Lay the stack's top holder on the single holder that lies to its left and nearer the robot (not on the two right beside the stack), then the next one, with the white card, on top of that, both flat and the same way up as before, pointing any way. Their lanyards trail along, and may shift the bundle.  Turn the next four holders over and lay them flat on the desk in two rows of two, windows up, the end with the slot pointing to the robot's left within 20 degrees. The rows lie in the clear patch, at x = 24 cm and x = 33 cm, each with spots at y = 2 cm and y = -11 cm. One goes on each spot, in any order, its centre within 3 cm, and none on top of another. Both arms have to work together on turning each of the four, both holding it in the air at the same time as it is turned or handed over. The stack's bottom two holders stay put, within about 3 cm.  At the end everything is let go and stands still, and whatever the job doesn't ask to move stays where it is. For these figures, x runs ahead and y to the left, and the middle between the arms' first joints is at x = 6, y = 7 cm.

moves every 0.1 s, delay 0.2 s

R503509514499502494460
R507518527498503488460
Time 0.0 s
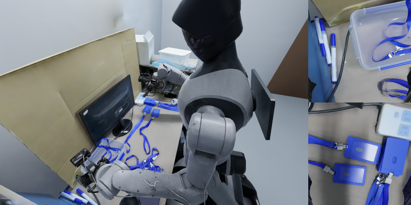C537 R481660497444582507508497600121e589636482 L423660331435561546556497583121e537652308

R509528539497505482468e481476523
R510535544496506479487e474473524
R511539545497507478500
R508540537496507480500
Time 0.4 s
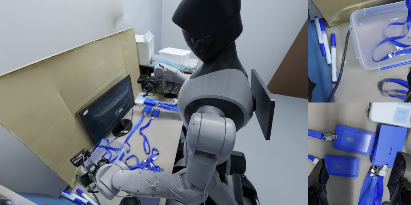C537 R484670507461592505512500599079e583631486 L423660331435561546556497583121e537652308

R503540524496505483500
R502538517497504484500
R500532510498504487500
R499527505498503490500
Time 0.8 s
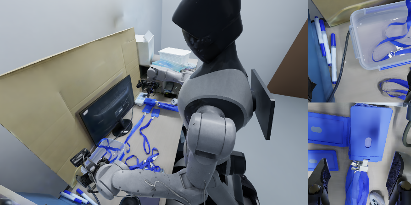C537 R489687521489599502520500598076e569626489 L423660331435561546556497583121e537652308

R498521501498501495500e482492498
R498516499e493493502
R501507502
R501502502
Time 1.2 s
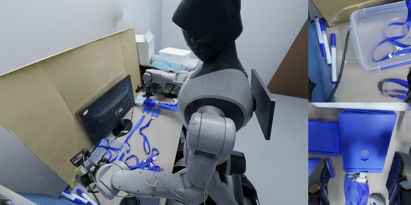C537 R489698522500600499523501597076e558623487 L423660331435561546556497583121e537652308

hold
hold
hold
hold
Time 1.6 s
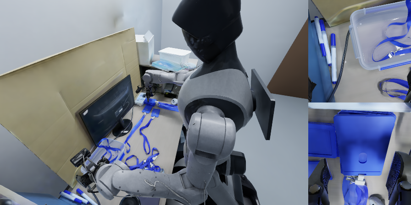C537 R489699523501600500523500597076e557623488 L423660331435561546556497583121e537652308

R498506503
R497513505500500501500
R498513503
R499510500
R499505500
R500502500e501496504
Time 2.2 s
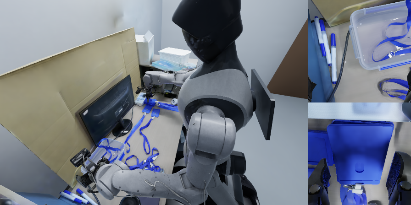C537 R488703524500600500523500597076e555623487 L423660331435561546556497583121e537652308

Re502495504
R502499503
R501499502501500500483
R500500501501500500483
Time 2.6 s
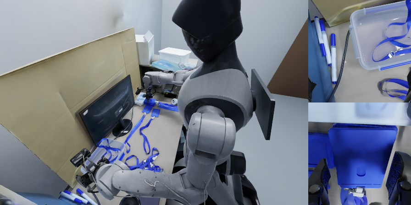C537 R488704524500600500523500597076e555622487 L423660331435561546556497583121e537652308

R501501501500500500489
hold
hold
hold
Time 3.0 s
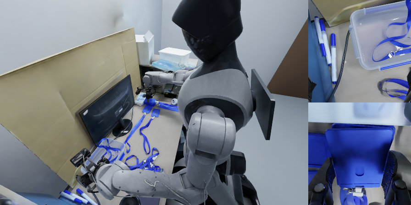C537 R488704524500600500523500597063e555622487 L423660331435561546556497583121e537652308

R501496500500500500506
R501492500
R500483500
R499475500
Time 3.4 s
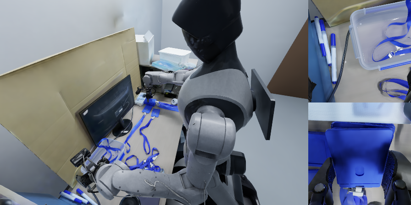C537 R488703524500600500523500597063e555621488 L423660331435561546556497583121e537652308

R498482501
R497493501e502494504
Re500495503
R500498502
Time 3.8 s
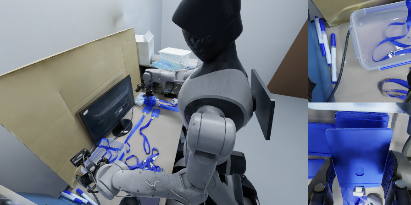C537 R488697524500600500523500597063e558620489 L423660331435561546556497583121e537652308

R500499501
hold
hold
hold
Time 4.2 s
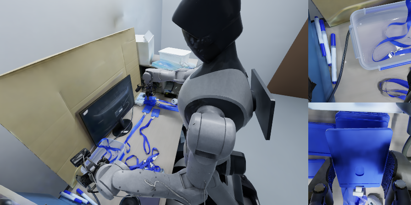C537 R488697524500600500523500597063e558619490 L423660331435561546556497583121e537652308

R507496484500504499500
R515492468500508497500
R521497457499508497500
R524503454499509497500
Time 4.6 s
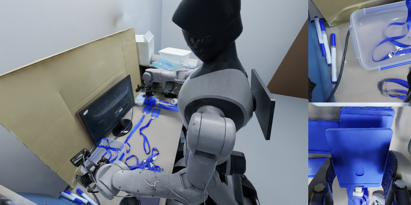C537 R490696520501600500528500596063e561619491 L423660331435561546556497583121e537652308

R525509456499509496500e524494509
R523511459499508496500e518491508
R521513468500506496500
R517515470499506497500
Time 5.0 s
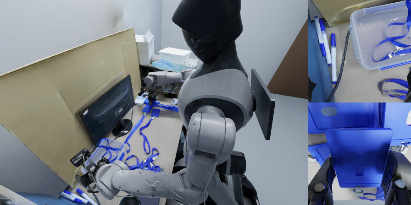C537 R498697502505600498542500591063e571621493 L423660331435561546556497583121e537652308

R514518475499505498500
R511519479499505498500e502499501
R508519485499504498500e498497501
R506517493
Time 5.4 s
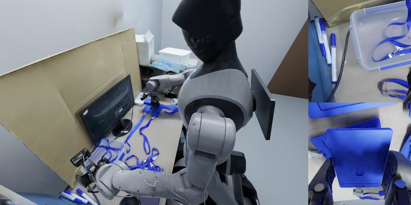C537 R504703491508600497551499586063e575621493 L423660331435561546556497583121e537652308

R502513498
R502511496
R501506497
R501503497e497497501
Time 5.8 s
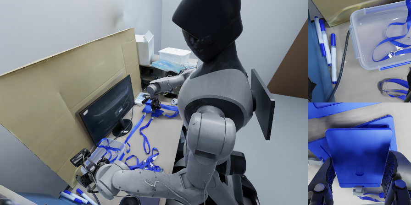C537 R505709488509600497553498585063e574621493 L423660331435561546556497583121e537652308

hold
hold
hold
hold
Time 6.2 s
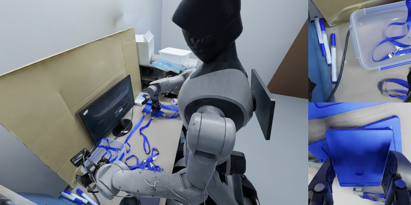C537 R506710487509599496552498585063e574621493 L423660331435561546556497583121e537652308

hold
R500499501500501500514
R500499501500501500513
R498489503500499500509
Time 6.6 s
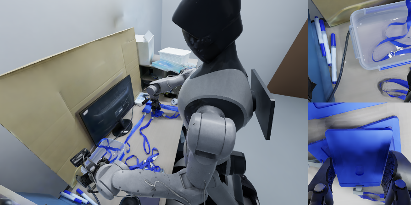C537 R506710487509599496553498585065e574621493 L423660331435561546556497583121e537652308

R497479505
R490471519501494502500
R485468531501491503500e495477510
R478472546502490504500e488478508
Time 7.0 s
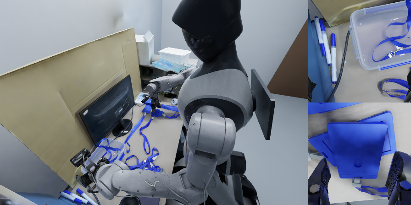C537 R505705489510599496551499586076e573618495 L423660331435561546556497583121e537652308

R474478555502489504500
R474489555502490504500
R475498550501491504500
R479507539501493503500
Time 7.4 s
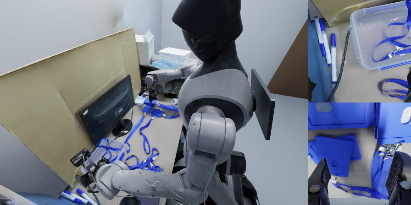C537 R497695507505600498536500593076e568612497 L423660331435561546556497583121e537652308

R482512531501494502500
R489516517500496501500
R493516508500498500500
R497510502e490499496
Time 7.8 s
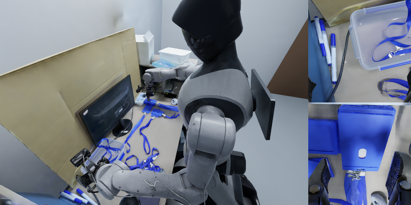C537 R489698523501600500525500597076e559612494 L423660331435561546556497583121e537652308

R498503499e496496500
hold
hold
hold
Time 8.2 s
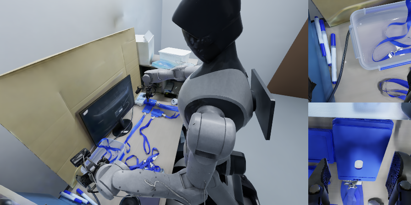C537 R488702524501600500524500597076e555613492 L423660331435561546556497583121e537652308

hold
R503505499500505501500
R505511498500509501500
R506512498500505500500
R502508499
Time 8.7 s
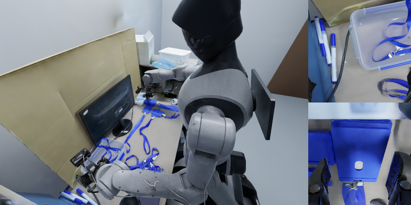C537 R489703524500600500528500596076e555613492 L423660331435561546556497583121e537652308

R500504499
R500503498
R500502498
R499501498
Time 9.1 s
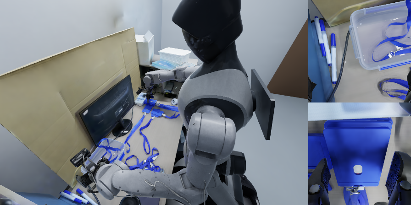C537 R490705524500600500531500595076e556614492 L423660331435561546556497583121e537652308

R499501499500500500483
R499501499500500500483
R500500499500500500490
R500500499500500500495
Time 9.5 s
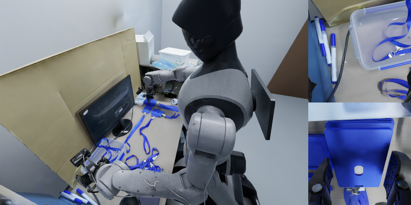C537 R490706524500600500531500595067e556614492 L423660331435561546556497583121e537652308

R500500500500500500495
hold
R501496501500500500506
R500492500
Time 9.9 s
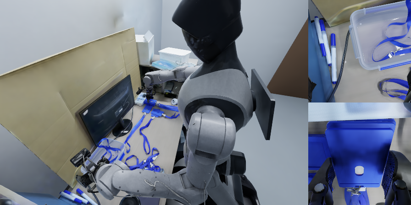C537 R490706524500600500531500595064e556614492 L423660331435561546556497583121e537652308

R500483501
R499475501
R498482501
R498492501
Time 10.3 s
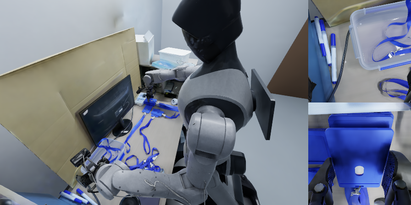C537 R490702524501600500531500595064e557613493 L423660331435561546556497583121e537652308

hold
hold
hold
hold
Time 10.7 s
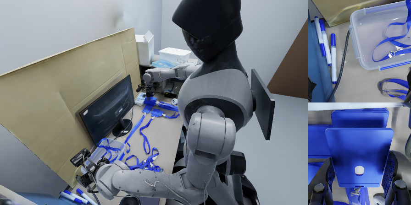C537 R490699524500600500531500595064e559611494 L423660331435561546556497583121e537652308

hold
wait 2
R508496484499494499500
R515491469498488498500
R522495459498484497500
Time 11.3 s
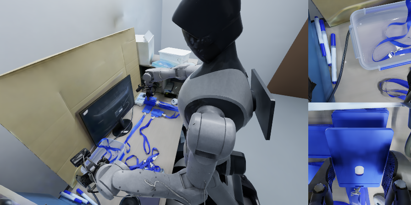C537 R490698523500600500530500595064e560611495 L423660331435561546556497583121e537652308

R525500456498483497500
R525506456498484497500
R523508459498485497500
R519512465498486497500
